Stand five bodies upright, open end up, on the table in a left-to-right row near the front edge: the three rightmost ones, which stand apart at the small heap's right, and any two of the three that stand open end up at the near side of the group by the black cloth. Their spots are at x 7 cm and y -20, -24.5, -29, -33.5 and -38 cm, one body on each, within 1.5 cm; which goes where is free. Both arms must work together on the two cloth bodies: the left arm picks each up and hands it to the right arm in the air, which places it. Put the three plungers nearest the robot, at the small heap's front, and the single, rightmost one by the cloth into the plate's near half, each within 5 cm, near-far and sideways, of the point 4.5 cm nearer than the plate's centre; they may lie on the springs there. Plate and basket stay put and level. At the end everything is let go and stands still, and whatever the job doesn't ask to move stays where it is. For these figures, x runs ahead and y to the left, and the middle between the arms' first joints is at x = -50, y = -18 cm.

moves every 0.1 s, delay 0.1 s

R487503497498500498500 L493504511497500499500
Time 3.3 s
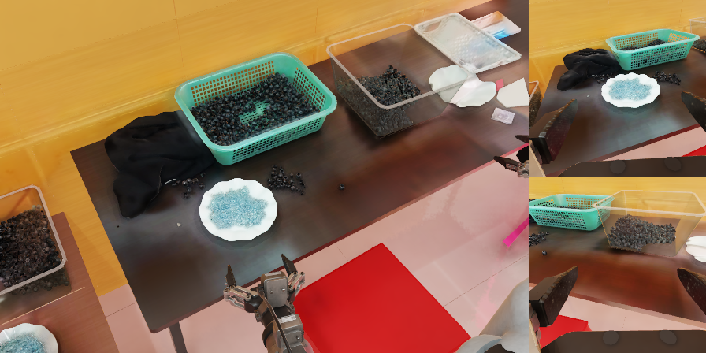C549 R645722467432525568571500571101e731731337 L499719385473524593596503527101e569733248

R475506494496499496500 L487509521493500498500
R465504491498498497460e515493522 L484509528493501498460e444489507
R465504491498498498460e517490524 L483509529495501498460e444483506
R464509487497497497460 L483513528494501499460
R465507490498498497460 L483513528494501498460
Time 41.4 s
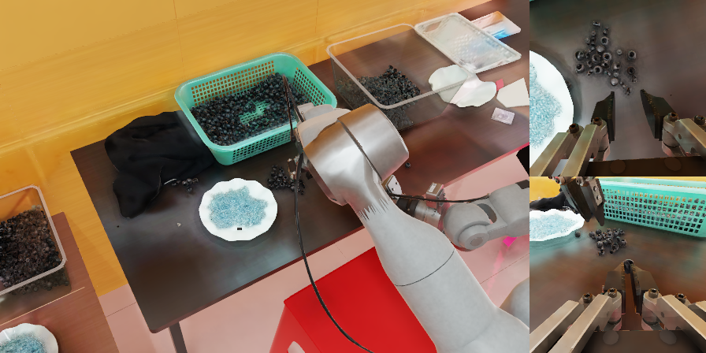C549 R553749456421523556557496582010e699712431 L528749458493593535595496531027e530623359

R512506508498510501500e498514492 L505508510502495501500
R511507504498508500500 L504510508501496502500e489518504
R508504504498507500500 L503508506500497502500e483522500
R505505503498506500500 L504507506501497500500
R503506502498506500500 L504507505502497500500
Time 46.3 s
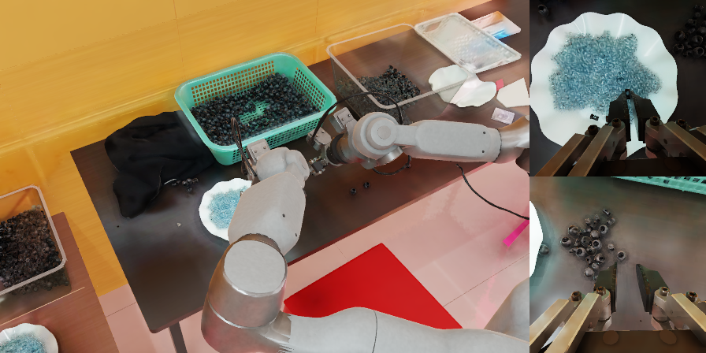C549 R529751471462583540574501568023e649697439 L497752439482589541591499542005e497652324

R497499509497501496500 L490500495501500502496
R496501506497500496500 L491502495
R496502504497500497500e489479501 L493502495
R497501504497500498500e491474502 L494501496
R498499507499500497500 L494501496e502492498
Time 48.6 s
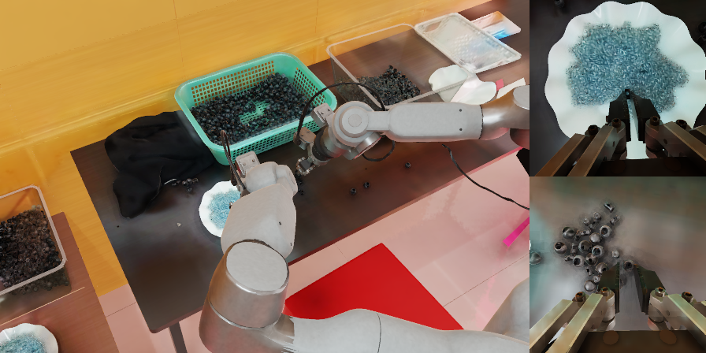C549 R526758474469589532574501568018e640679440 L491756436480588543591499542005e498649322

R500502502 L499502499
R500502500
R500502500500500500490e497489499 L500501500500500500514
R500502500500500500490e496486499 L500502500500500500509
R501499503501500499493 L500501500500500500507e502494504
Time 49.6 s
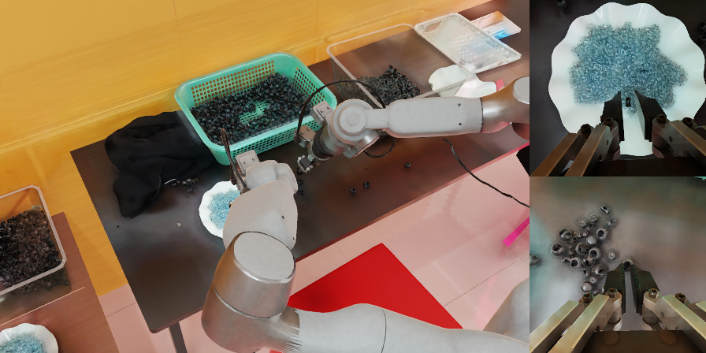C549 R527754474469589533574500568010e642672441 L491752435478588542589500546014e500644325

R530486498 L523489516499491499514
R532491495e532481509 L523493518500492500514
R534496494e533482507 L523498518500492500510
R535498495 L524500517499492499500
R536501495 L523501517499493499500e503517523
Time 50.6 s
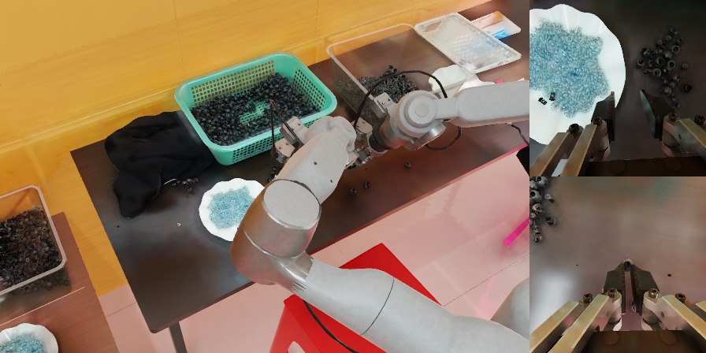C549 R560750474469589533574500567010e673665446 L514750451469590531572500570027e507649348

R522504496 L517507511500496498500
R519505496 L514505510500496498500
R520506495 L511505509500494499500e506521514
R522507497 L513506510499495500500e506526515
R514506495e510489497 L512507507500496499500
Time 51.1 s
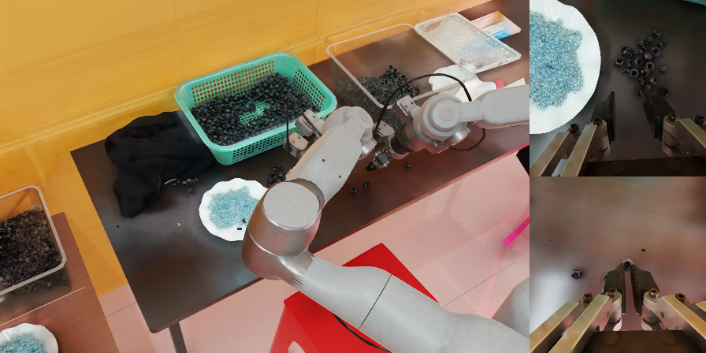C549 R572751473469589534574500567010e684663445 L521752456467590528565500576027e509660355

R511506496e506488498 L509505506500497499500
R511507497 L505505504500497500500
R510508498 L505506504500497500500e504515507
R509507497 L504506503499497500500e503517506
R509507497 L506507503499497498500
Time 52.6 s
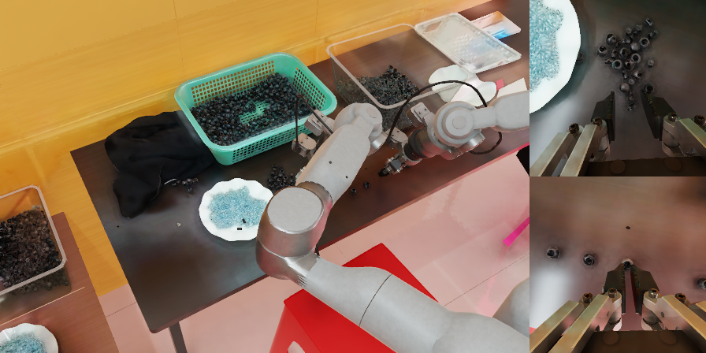C549 R579756472469589533574500568010e689659444 L526756460466591524558500582027e513671362

hold
hold
hold
R500503500 L500506500500499500483
R500506500 L501512501500499500483
R501508500 L502515501500500500488
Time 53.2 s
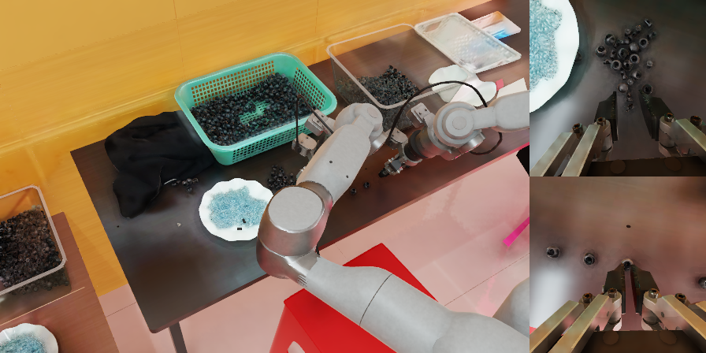C549 R579756472469589533574501568010e689659444 L526757460466591524557499582013e513671362

R501509500 L502515500
R501507501 L501511500
R501505501e496495500 L500508499e501511501
R501504501e496493500 L500505499e500510500
R501501502 L501504499
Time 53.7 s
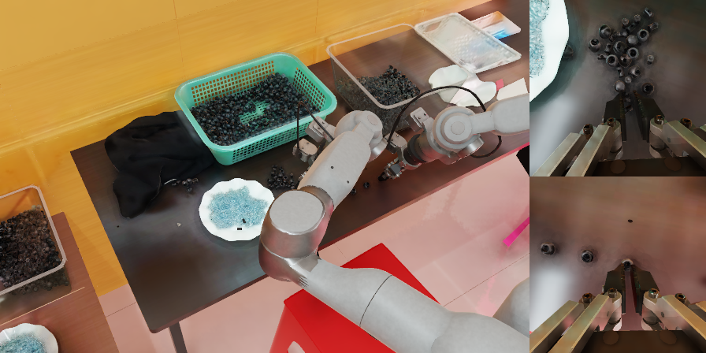C549 R580759472469589532574501568010e688659444 L527762461466591524557499582011e514674363

R500500502501500500511 L500502499499500500490
R500500501501500500511 L499501499499500500490
R500500501500500500508
hold
R500492501 L500493499
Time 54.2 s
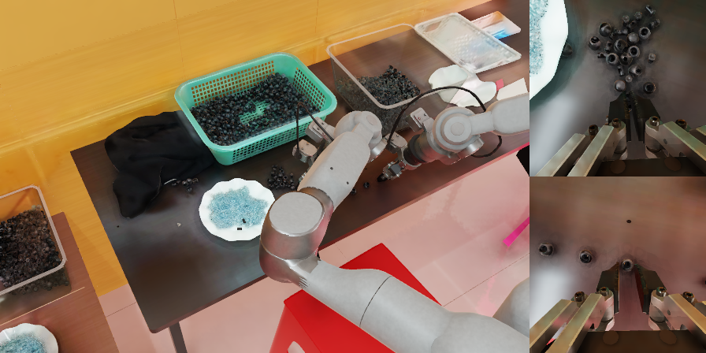C549 R580759472469589533574501568020e687657444 L527762461466591524557500582005e514675362

R500483500 L500484499
R489478501e491486499 L494478496501502501497
R478480499e481486501 L490478493502505501497
R470486499501500500508 L484484488501505501497
R468490501501500500508 L482488487501505501497
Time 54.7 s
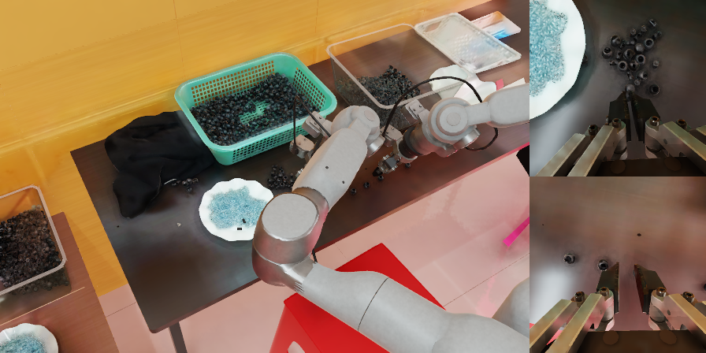C549 R574752471469589532574501568021e683654444 L523755458467591525560500580005e511672358

R466493500501500500506 L480491485501505501497
R467496500 L479493484501504501497
R467498499 L479495484501504501497
R467498500 L479496484501505501497
R467499500e471513500 L479497483501504501497
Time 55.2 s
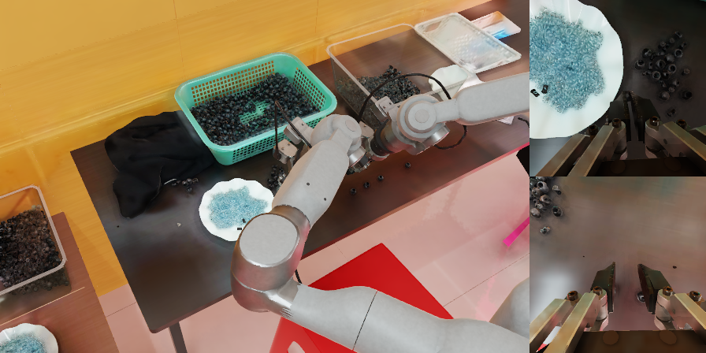C549 R555749470469589533573500568027e665653444 L512751450468590530567499575005e503669345

R466500499e471515500 L479497483501504501497
R466502498 L480499484501505501497
R467502499 L479500484501504501497e491504474
R481502501 L488500490e495504484
R484502501e487512499 L491501491500502500497
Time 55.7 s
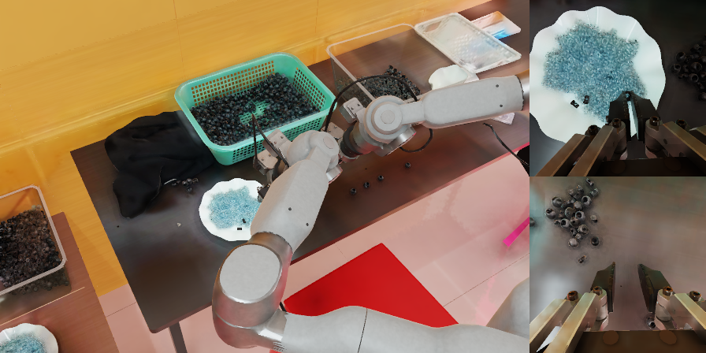C549 R540749469469589534573500568027e651658443 L501751442468589533571499571005e498669333

R483503501e485515498 L491501492500504501497
R480504497 L487502490
R487503500 L493502493500502500497
R491504502 L495502495
R492505501 L495503495501502501497
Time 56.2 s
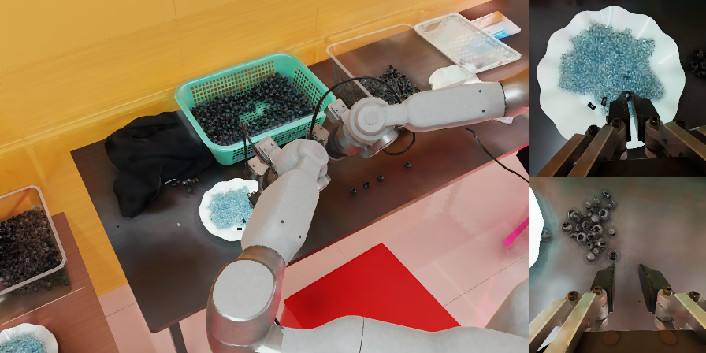C549 R533750469469589534574500568027e645662442 L497752439469589534573499568005e496670327

R493506500 L496504496
R493506500e495511499 L497505495500502500497
R494505501e495512499 L497504496
R494505499 L496504495500502500497
R494504500 L497504496
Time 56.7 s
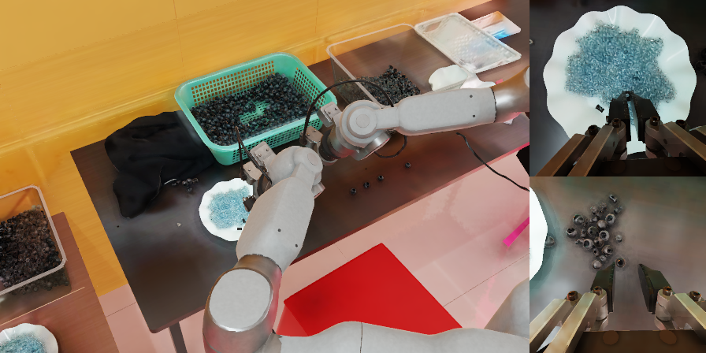C549 R529752468469589534573500568027e641664441 L495753438469588537576499565005e496670324

R497503500 L498503497
R499502500 L500502498
hold
hold
hold
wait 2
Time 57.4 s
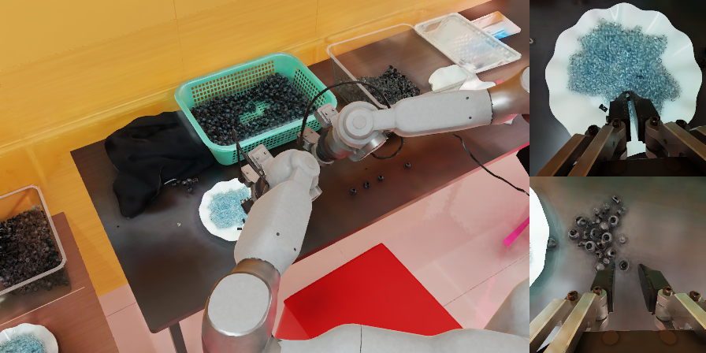C549 R528752468469589534574500568027e640665440 L494753437469588537576499565005e495670323

hold
hold
R499507500500500500490 L501503500
R499513501500500500490 L501506499
R500516501500500500493 L502507499
R500515501 L502506500
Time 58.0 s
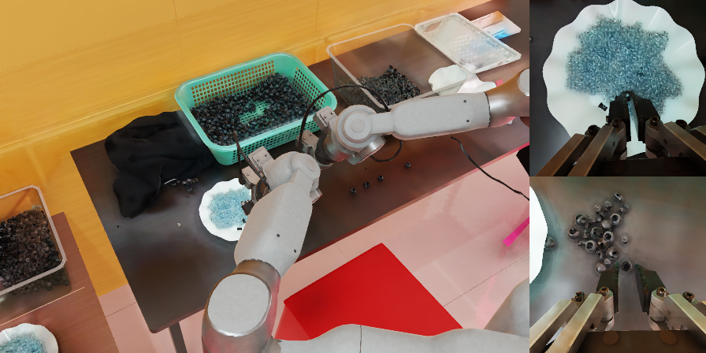C549 R527755468469589533573500568019e640667440 L494755436470588537576499565005e495671323

R500511501 L501504500
R500508500 L501503500
R501504502
R501502501
R501501501500500500489 L500500501500500500514
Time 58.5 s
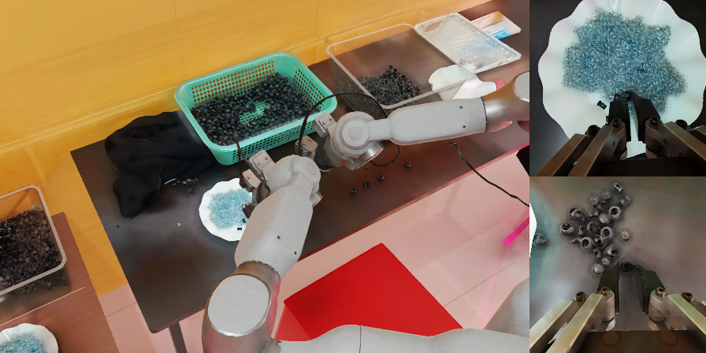C549 R527759468469589533573500568018e639669440 L495757436470588536576499565005e495671323

R501501501500500500489 L500501501500500500510e500494503
R501501501500501500494 L500501501500500500507e500494503
L499498500
R501493500 L499490501
R500484499 L500483501
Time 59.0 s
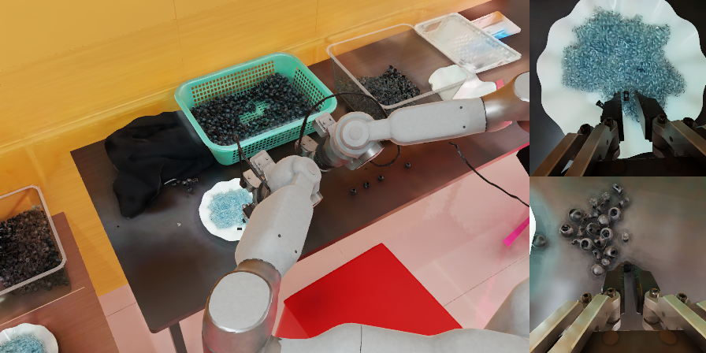C549 R527759469469589534574500568012e640669440 L495757436470588536576500565014e495670323

R509478501500499500504 L503481504500505500500
R517477502 L508485506499511500500
R527484504 L513490509499512500514
R528489501 L516492511500511500514
R530493501e532499508 L518495513500511500510
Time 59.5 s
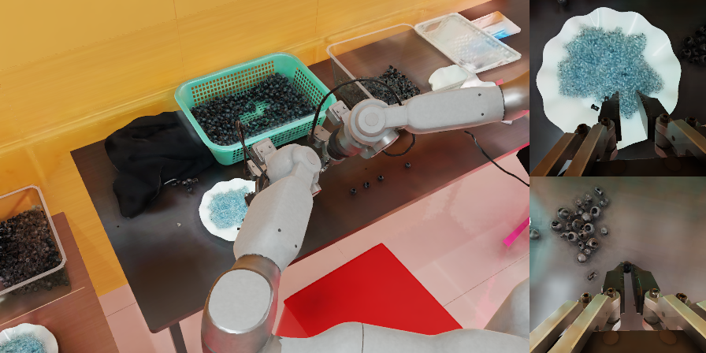C549 R536752470470589533574500568012e648664443 L499750439475589539584500554021e495667323

R531494502e532499507 L518497513499511500500
R530496501 L518499513499510500500e504485513
R530497501 L517499513499509500500e504482513
R530497502 L516500511499510501500
R531498503 L516501512499510500500
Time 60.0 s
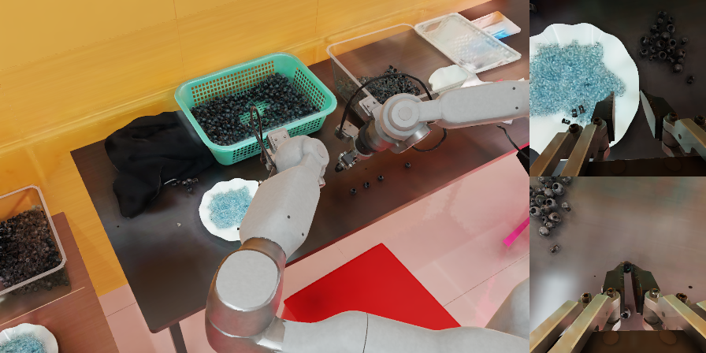C549 R554751473470589533574500568012e666663446 L509749446484589542594500535027e497663329

R531499503 L517503511499509500500
R531499503 L517503512499509500500e507483516
R531500502 L518504511498510499500e508479517
R531500502e529491496 L513502511499509501500
R531501503e528491495 L513504511499509501500
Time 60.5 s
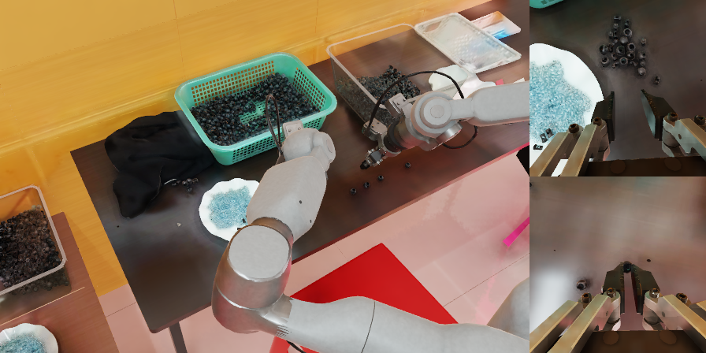C549 R571752475469589533574500568012e682663445 L519750453492590543598500518027e500658336

R530500504 L516506510498510500500e509485517
R518500502 L508504506499506500500e509480513
R514501500 L502502505500505501500
R515501501 L504504505499506501500
R518502502e513491495 L508505505499506501500e509486513
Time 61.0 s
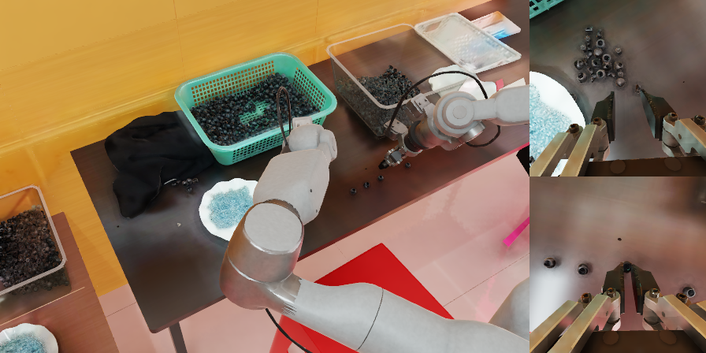C549 R582753477469589533574500568012e692661444 L525752457499590543600500504027e503653342

R511501500e507488497 L505505504499504500500e510481512
R508501501 L499504502499503501500
R507502502 L497503502499503501500
R507502501 L500503501500503500500e509484508
R506502500 L500504501500503500500e511480509
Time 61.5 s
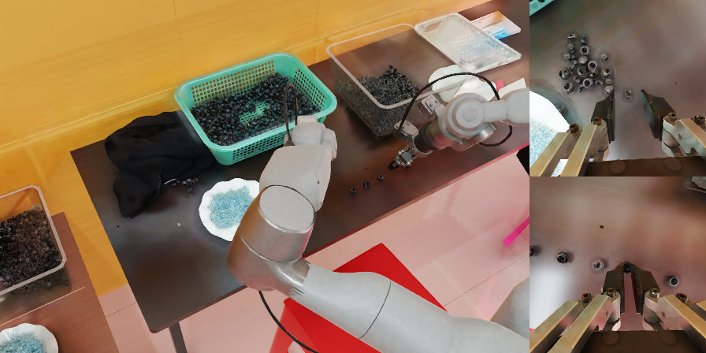C549 R587754478469589533573500568012e696659442 L528754459502591542600499497027e506649346

R505503499e501490498 L496503499499503502500
R505504499e500489498 L497503501499503501500
R505501501 L499502501e511485508
R502499500 L498502500e510485507
L494499499
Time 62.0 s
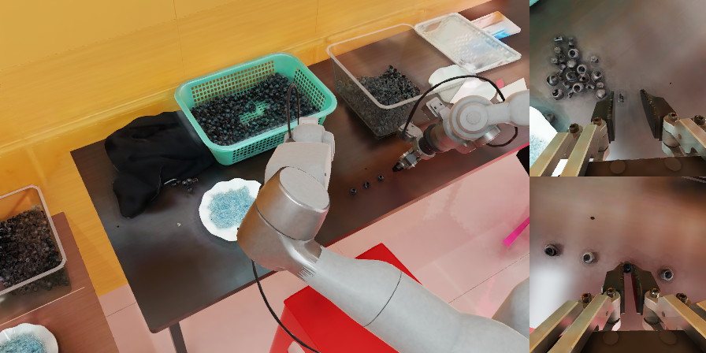C549 R590757478470589533573500568012e697657442 L530756459504591541600499492027e510644350

R499498500 L495499499
R499498500 L496499500
R499498500 L497499500
R499498500 L498499500
hold
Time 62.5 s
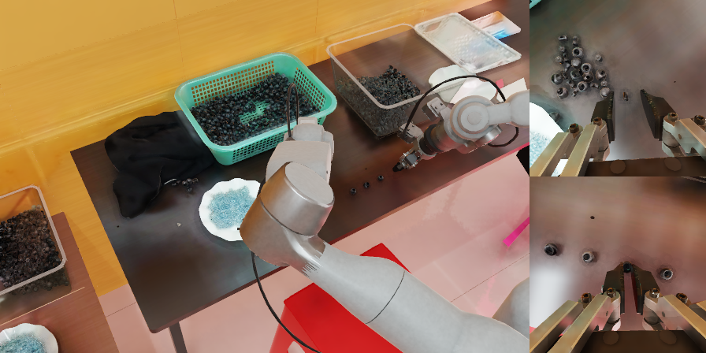C549 R590756478469589533573500568012e697657441 L529756459504591541600500492027e511642350

hold
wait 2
R499503500 L500506500500501500483
R499506500 L500512499500501500483
R500508499 L499516498500500500488e507496509
R501509500 L499515498e510493511
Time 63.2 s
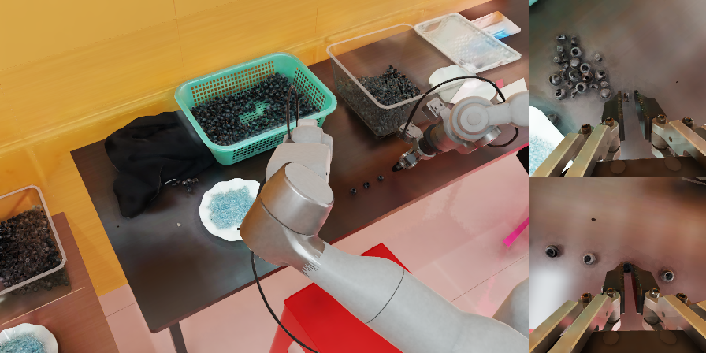C549 R589757478469589533573500568012e697656442 L529758459504591542600499492012e511642351

R501507500e494493501 L497510498
R501506500e493491501 L497506499
R501502501 L499504500
L499503499e510491508
R500501501500501500514 L499502500499500501490e512488509
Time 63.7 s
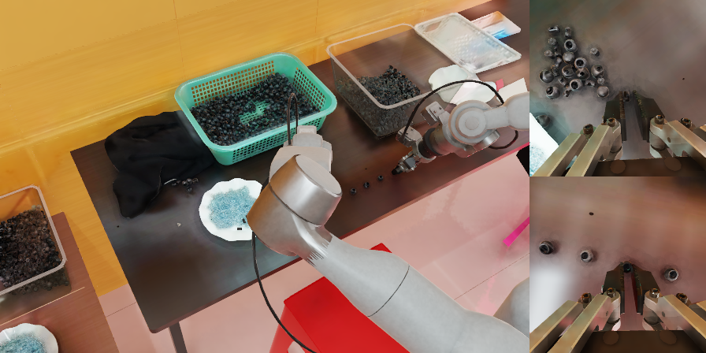C549 R589759478469589533573500568012e696655442 L529762459504591542600499492011e514641354

R500501501500501500510 L497501499499500502490
R500501500500500500506e496494500 L498501499
Re496494500 L498501499
R500491501 L500493499
R500483500 L500484499
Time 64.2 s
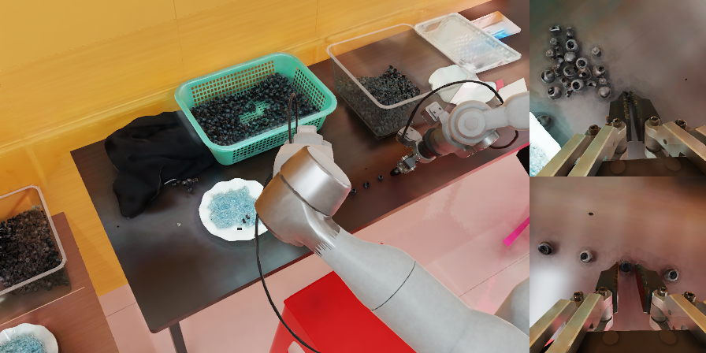C549 R589759478469589533573500568021e695653441 L528762459503591541600500492004e516638355

R498477498502501502500 L492477496501499500497e504479491
R498477493505501504500 L484476491502498500497e502477485
R498479485505501505540 L475482485
R498480481505501504540 L473488482502498500497
R497481479504501504540 L471493481
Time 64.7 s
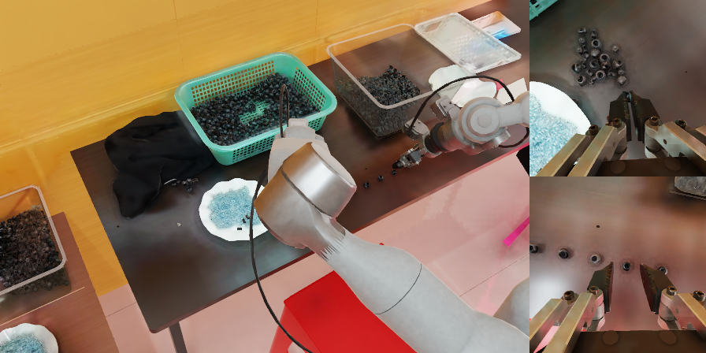C549 R590748475466585541576499565051e700651439 L520752454502590543600500494004e515631348

R497482478504500504540 L471495480501498500497
R498484479504501504539 L471496481502497500497
R497484478505501504525 L472497481
R497491485503500503511 L484499488e500493492
R498493486502499503500 L486500491501499500497e502493495
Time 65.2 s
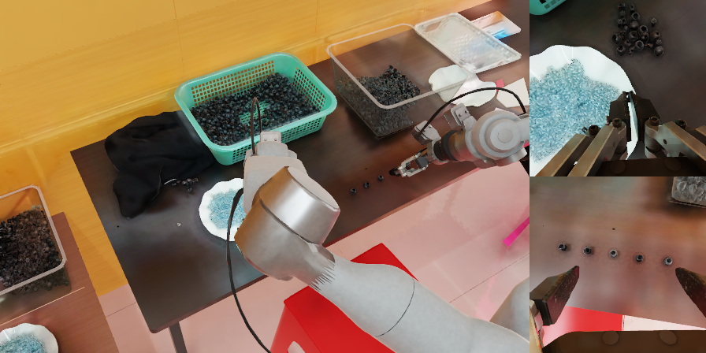C549 R589740466462579548577499563100e703649438 L507751445501589545600500497004e510630337

R499491488503500503500 L484500490
R498491486502500502500 L481501487501498500497
R498494489502500502500 L488500493
R498495491e502504500 L492502494
R499497491502500502500e502505501 L493503495
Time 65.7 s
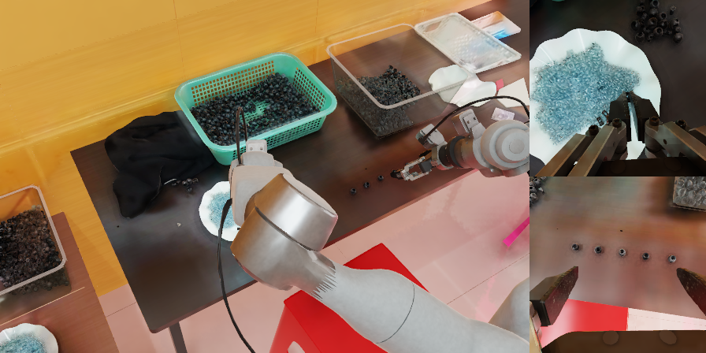C549 R588736462460576551578499562100e704649438 L501752441501589546600500498004e509629334

R499498493 L492503495501499500497
R500500492501500501500 L493503496e502497501
R500499494 L494504496e503497502
R500499492501500501500 L494503496
R499499493501500502500 L494501497501499500497
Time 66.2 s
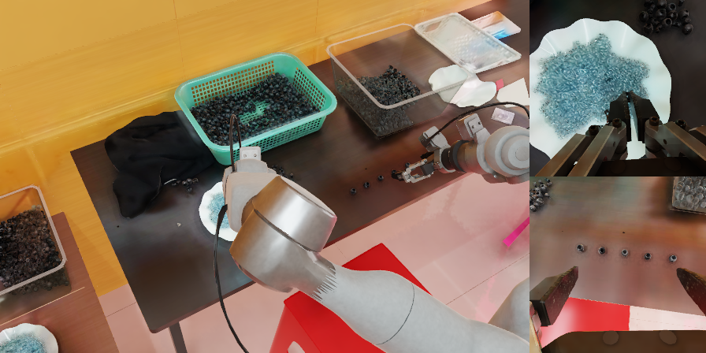C549 R588735460458573554579500561100e704650438 L498753439501588547600500499004e509629333

R499500494 L494501498
R500502496 L497501499
R500502498 L500500500
R500502498
R500501498
R500501498
R500501498
hold
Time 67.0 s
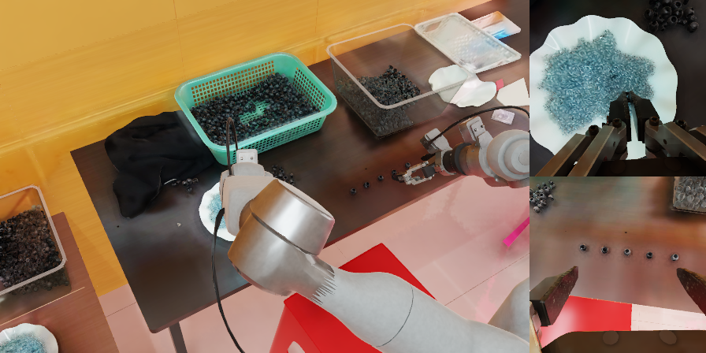C549 R588734459457572554579500561100e704651438 L497754438500588548600500500004e509629333

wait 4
L499503500
L499507500
L499509499
L498508499
L497505500
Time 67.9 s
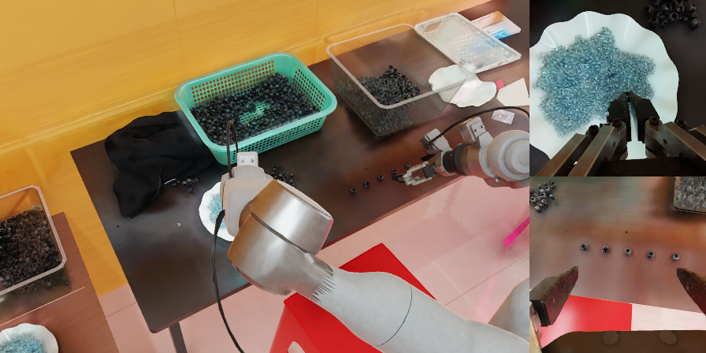C549 R588734458457572554579500562100e704650438 L497756438501588548600499500004e508630333

L497503500
L498502500499500501514
L498501500499500500510
L499501500500500500507
hold
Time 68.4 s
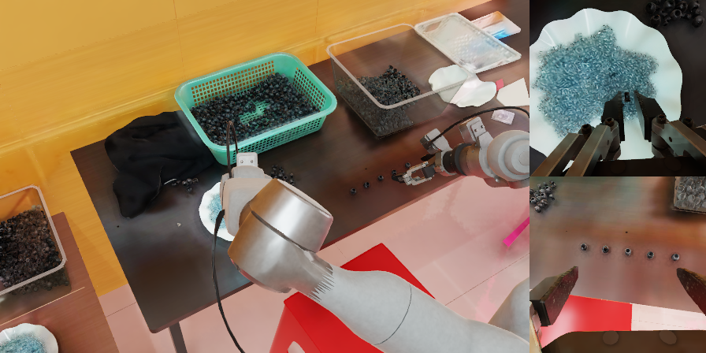C549 R588734458457572554579500562100e704650438 L496756438500588548600500500013e508630333

L500493500
L501484499
L501475498504495500500
L501473495507491501500
L506475489508491501540
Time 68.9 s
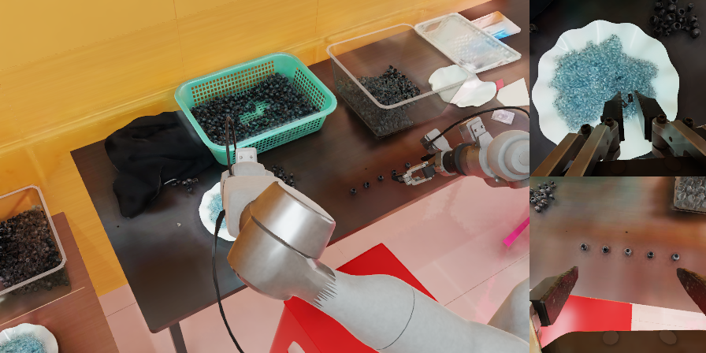C549 R588734458457572554579500562100e704650438 L495749437495586551600501507013e508627328

L508476486508491501540
L507486489504495500540
L508489491503496499540e496502478
L504487491505494500540e495504476
L507487491505495500533
